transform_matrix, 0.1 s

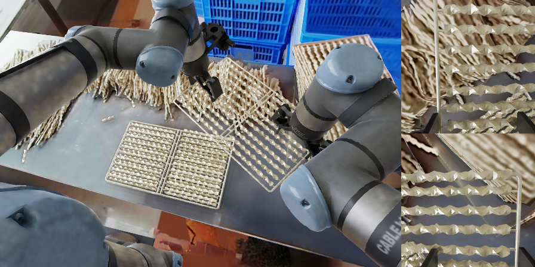R 367 -102 149, 6 6 -100, -58 -81 -8, 88. L 488 155 153, 3 -9 -100, -58 -81 6, 88. Camera 73 0 757, 41 20 -89, 22 -97 -11
right matrix: 0.814 -0.578 0.056 0.367 -0.580 -0.813 0.055 -0.102 0.014 -0.078 -0.997 0.149; gripper: 0.088
left matrix: 0.813 -0.581 0.028 0.488 -0.576 -0.812 -0.095 0.155 0.078 0.061 -0.995 0.153; gripper: 0.088

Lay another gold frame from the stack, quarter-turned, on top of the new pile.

right matrix: 0.844 -0.534 0.058 0.365 -0.537 -0.841 0.068 -0.083 0.012 -0.089 -0.996 0.153; gripper: 0.087
left matrix: 0.839 -0.544 0.025 0.470 -0.539 -0.836 -0.102 0.171 0.077 0.072 -0.994 0.152
